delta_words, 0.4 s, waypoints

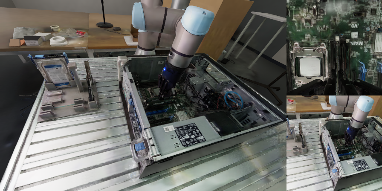R 124 360 344, -8 100 -2, 28 0 -96, 6. Camera 415, 9 72 69, 99 -12 0

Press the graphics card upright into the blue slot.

R up 27 open 1
